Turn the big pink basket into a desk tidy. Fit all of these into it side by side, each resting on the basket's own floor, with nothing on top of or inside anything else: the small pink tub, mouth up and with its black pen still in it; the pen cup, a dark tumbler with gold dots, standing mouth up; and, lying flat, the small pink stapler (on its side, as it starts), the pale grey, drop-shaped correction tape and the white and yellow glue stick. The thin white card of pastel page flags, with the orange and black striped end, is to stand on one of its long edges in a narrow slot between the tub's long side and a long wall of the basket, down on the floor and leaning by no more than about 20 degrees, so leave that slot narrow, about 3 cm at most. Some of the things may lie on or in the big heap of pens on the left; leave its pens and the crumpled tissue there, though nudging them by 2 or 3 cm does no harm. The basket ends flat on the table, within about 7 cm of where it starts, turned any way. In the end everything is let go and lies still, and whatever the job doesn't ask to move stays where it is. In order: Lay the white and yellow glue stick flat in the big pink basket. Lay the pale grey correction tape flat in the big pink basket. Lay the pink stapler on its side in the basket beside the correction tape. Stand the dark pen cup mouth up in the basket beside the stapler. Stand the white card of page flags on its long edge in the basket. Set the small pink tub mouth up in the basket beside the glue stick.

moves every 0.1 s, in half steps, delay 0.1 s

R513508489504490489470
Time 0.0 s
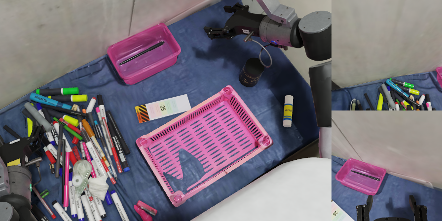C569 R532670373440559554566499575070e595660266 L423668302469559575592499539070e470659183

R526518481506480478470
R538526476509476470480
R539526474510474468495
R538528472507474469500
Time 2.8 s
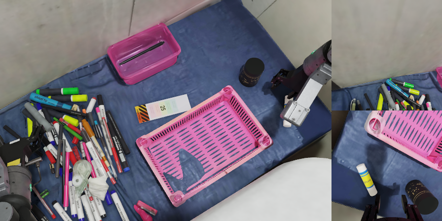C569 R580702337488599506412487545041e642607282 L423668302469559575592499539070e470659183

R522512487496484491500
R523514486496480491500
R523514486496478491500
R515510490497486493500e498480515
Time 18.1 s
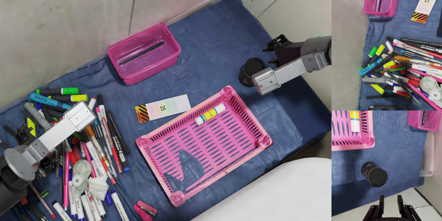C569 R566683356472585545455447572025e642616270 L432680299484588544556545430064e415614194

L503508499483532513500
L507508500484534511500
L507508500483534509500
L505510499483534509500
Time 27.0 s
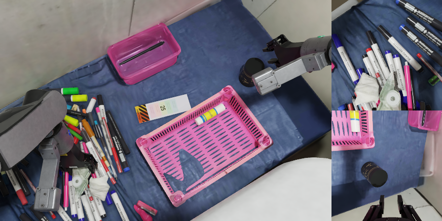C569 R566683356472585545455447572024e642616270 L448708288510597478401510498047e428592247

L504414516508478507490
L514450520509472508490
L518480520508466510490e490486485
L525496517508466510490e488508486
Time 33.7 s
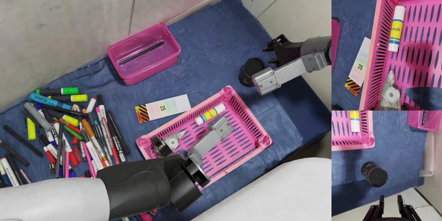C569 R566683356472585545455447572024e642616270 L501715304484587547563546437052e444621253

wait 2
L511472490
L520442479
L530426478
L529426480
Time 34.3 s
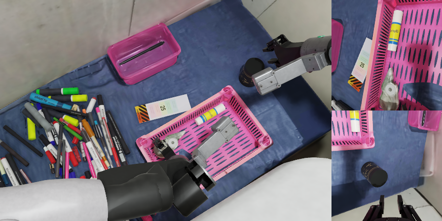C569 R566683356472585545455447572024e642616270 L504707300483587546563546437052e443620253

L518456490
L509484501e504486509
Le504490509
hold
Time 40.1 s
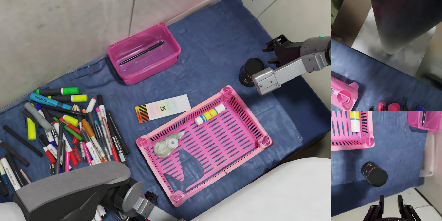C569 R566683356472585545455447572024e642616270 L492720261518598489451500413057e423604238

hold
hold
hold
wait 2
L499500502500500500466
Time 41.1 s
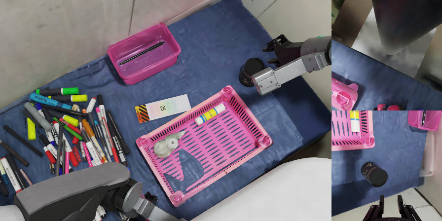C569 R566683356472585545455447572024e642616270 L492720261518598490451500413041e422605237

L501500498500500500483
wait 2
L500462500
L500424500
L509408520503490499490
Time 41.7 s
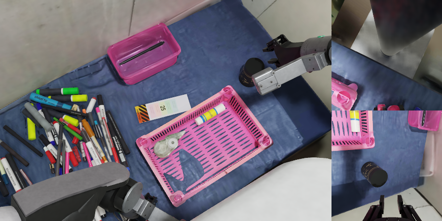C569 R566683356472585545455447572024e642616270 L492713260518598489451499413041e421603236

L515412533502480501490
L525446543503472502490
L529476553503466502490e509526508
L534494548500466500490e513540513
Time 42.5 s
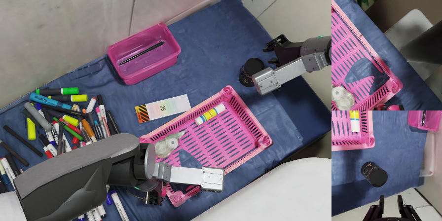C569 R566683356472585545455447572024e642616270 L501701278518598499497500400041e424608238

L537494548501464498490
L537494548499464497490
L538496546500464496490
L525498529502478497490
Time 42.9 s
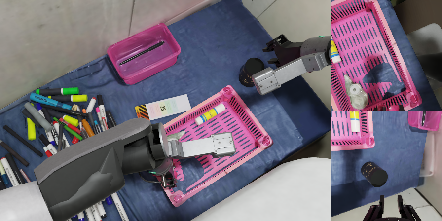C569 R566683356472585545455447572024e642616270 L507700289518598505524501403041e429616241

L524498522499482497490
L521498527499480497490e523522512
L523498528500480496490e518496525
L514498520500486500490
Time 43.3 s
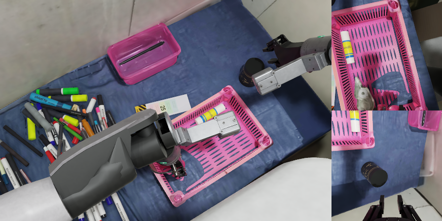C569 R566683356472585545455447572024e642616270 L511700293520598507538499407041e433621242

L504504516502494504490
L505512510502496501490
L507516504498494499490
L507514504e506498509
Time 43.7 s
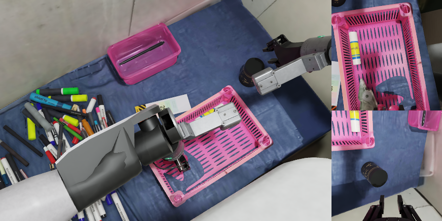C569 R566683356472585545455447572024e642616270 L512701295519598508542500409041e435621245

L508512507500496500490e507492511
L505512508502496501490
L504506505
L504502500
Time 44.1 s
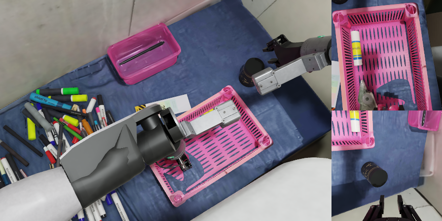C569 R566683356472585545455447572024e642616270 L512703297518598509545500411041e436621246

hold
hold
L503524499
L502544501
L498550496
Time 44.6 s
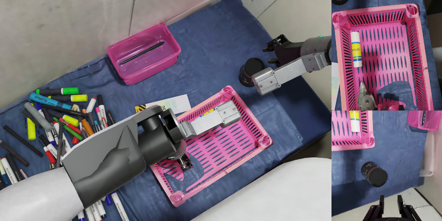C569 R566683356472585545455447572024e642616270 L513707297519598510545500411041e437622246

L499540497
L499532497e506488513
L501526498e506482518
L495520501
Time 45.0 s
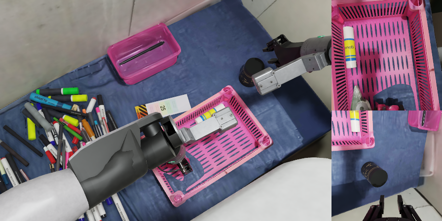C569 R566683356472585545455447572024e642616270 L513714297519598509545500411041e438623247

L497518501
L500516500
L501516498e504490512
L501516498e506486513
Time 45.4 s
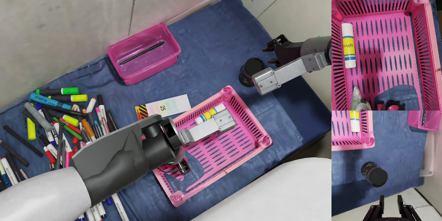C569 R566683356472585545455447572024e642616270 L513718296519598509545499411041e439622249

L495512501
L496506502
hold
hold
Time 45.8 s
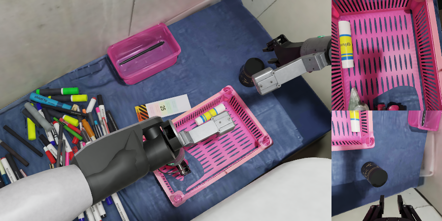C569 R566683356472585545455447572024e642616270 L513719297519598509545500411041e439621250

hold
hold
L500500500500500500514
L500500500500500500505
hold
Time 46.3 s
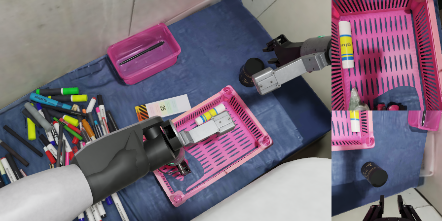C569 R566683356472585545455447572024e642616270 L513719297519598509545500411049e440621250

hold
hold
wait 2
L500464500
L500428500
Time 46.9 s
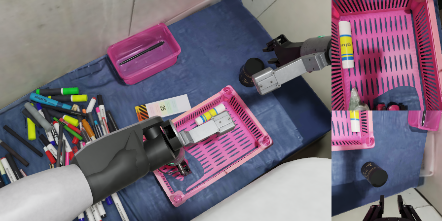C569 R566683356472585545455447572024e642616270 L513717296518598508545499411046e439619250

L500408504
L499408506
L499444506e489460507
L499480506e495472509
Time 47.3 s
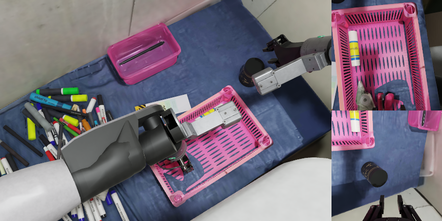C569 R566683356472585545455447572024e642616270 L513701297519598509545499411046e436614250

L495500501
hold
hold
hold
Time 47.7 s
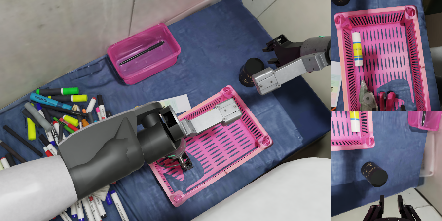C569 R566683356472585545455447572024e642616272 L513701297518598509545500411046e434611250

R498514503486504492540 L492492505506500487524
R494528506472508485540 L482484510512500472524
R490524517471506482534 L462482512514500469516
R492522521470506480516 L462482510514500469500
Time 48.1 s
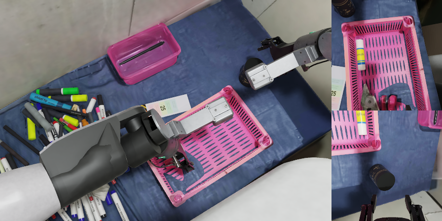C569 R565688355480593530456464582065e639612284 L511698299535592516543499410069e428609243

R495524523470506480506 L463482511514498469500
R502518532472508476500 L464482509514498469500
R488520528467510480500e425594558 L464484509515498467500
R468524525463512484500e414556581 L464486509515498467500
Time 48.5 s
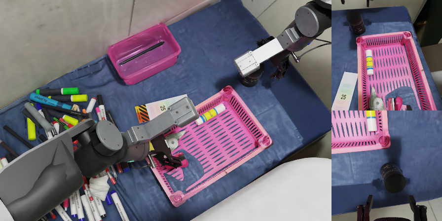C569 R568694356494599513456486589070e633609299 L507694301554581525542500409069e420607232

R467510524477506491500e436512567 L463488511512498468500
R481494524491502495500e467488543 L465486512512498468500
R491488518 L463486515515498467500
R499494506 L463486515515498467500
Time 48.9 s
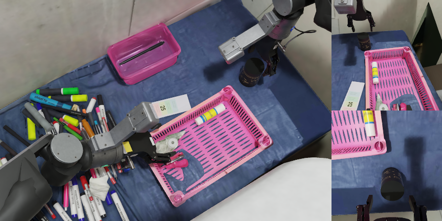C569 R563696359500600500459500591070e624614308 L501689304574559533541499409069e417610221

L462486512514498469500
Re499480509 L464486513515498467500
Re501476510 L466486514515498467500
R503496507 L467488513514498469500
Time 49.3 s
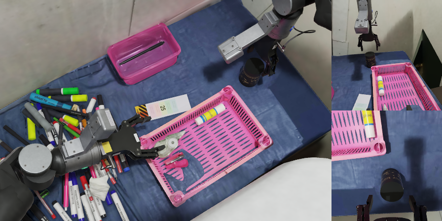C569 R564696358500600500459500591070e624612309 L495684306586535539541500409069e417616217

R500496504 L481494508509498482500e513534494
L481498508507498485500e515532495
L483488509508500479500
Re500484507 L480494509507498481500
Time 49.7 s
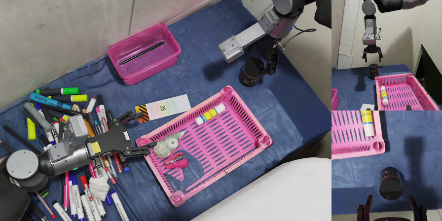C569 R563696359500600500459500591070e624610309 L491681308590518541541500409069e420622217

Re499480509 L490498505504498489500
R503496507 L491498504505500491500
R501496505 L490494505507500488500
L489496507506500487500
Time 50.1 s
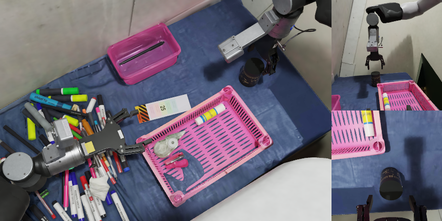C569 R563696359500600500459500591070e624608310 L489680309591508541541500409069e423626218

L490496505504500489500
L487494506504498489500
L492498502504498493500
Re499486506 L497504501
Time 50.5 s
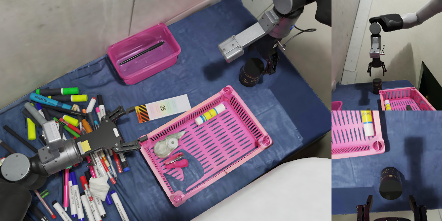C569 R564696359500600500459500591070e624608310 L487679310591500542542500409069e425629220

Re499486506
R501496505
R500498504
hold
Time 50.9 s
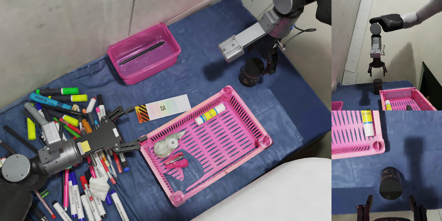C569 R564696359500600500459500591070e623607311 L487679310591500542542500409069e425629220

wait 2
R500520500
R498536499
R499542495
R499526495
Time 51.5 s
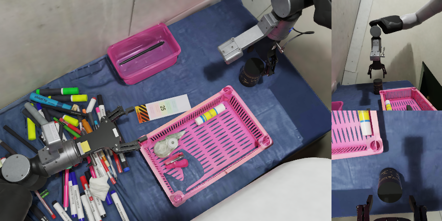C569 R564701360500600501459499591070e623608311 L487679310591500542542500409069e425629220

R499520497
R498520499
R498522496
R498520496
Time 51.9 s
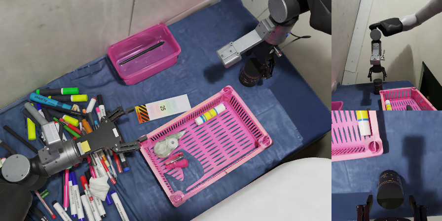C569 R564704360500600501460499591070e622609311 L487679310591500542542500409069e425629220

R498518496e493496508
R499516497e493494508
R499510502
R499510502
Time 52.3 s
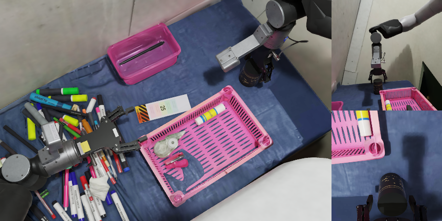C569 R564708360500600500459500591070e621609312 L487679310591500542542500409069e425629220

R497508498
R498504496
R498502496
R498502496
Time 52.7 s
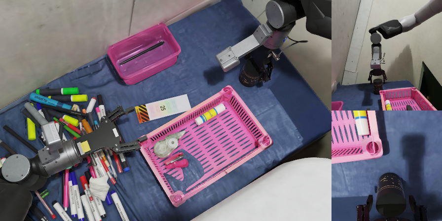C569 R564708360500600500459500591070e621610312 L487679310591500542542500409069e425629220

R498502496
R497502498
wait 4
R500500500500498500470
R500500500500498500470
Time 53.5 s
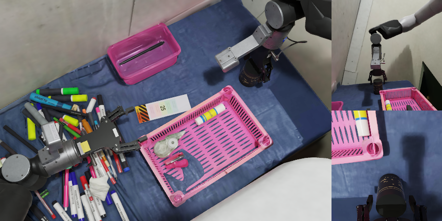C569 R563709359500600500459500591060e620610312 L487679310591500542542500409069e425629220

R501500498500500500480
R500500500500500500486
R502500501500500500486
R503500499500500500486
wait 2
R502464501
R500428500
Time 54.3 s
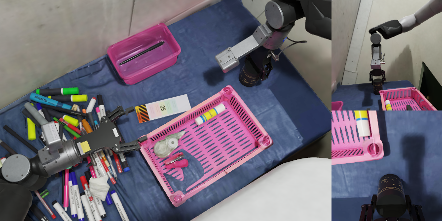C569 R564707358500600499458501591054e621608312 L487679310591500542542500409069e425629220

R484406500499502509490
R473404491494500517490
R466438482491500527490
R460470478489500533490
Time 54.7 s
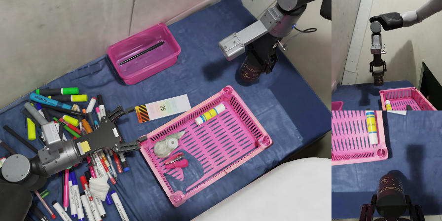C569 R558691356487599494458500591054e625603310 L487679310591500542542500409069e425629220

R462490470486500531490
R462492470486502531490
R461492472486502531490
R464492471486500531490
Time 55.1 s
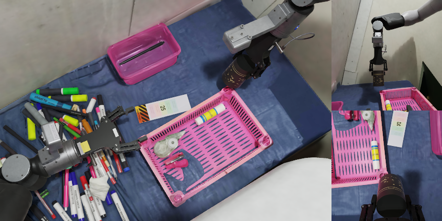C569 R548688349464592484458500591054e628602308 L487679310591500542542500409069e425629220

R462492470486500531490
R462494470484502530490
R460494469483502532490
R460496469485500533490
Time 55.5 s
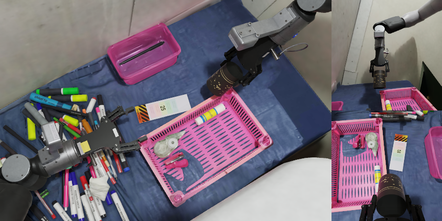C569 R539686342443578474459500591054e628602307 L487679310591500542542500409069e425629220

R460498466485500533490
R458496465483500532490
R458496465483500532490
R455496466483500532490
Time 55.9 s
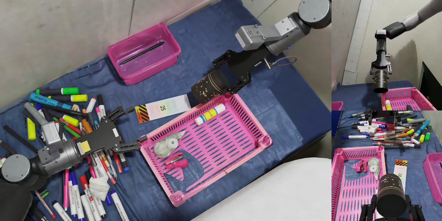C569 R530684336426558467458499591054e627606307 L487679310591500542542500409069e425629220

R455498466483500532490
R456496464485500533490
R456496464485500533490
R456496464483500532490
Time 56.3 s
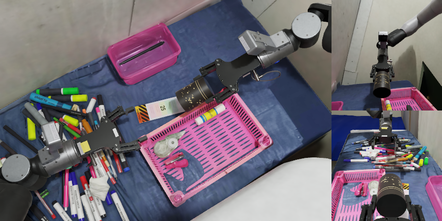C569 R521682329414535462459499591054e624613308 L487679310591500542542500409069e425629220

R474500477490500517490
R477500479491500515490
R474494482490500520490
R472498476490498520490
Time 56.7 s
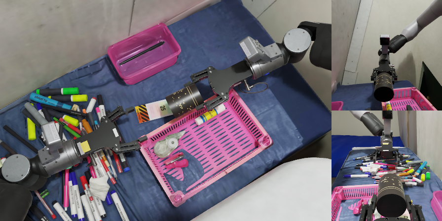C569 R515681325410519460459500591054e620620307 L487679310591500542542500409069e425629220

R482498487494500513490
R485498491496500511490
R485496491496500511490
R485498491495500509490
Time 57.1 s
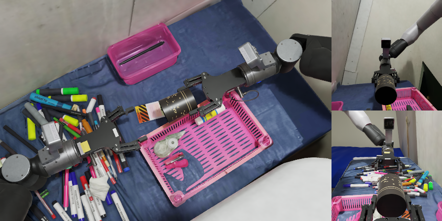C569 R512680322409509459459500591054e617625307 L487679310591500542542500409069e425629220

R486496492496500507490
R488496493497500510490
R489496491497500510490
R489498491496500507490
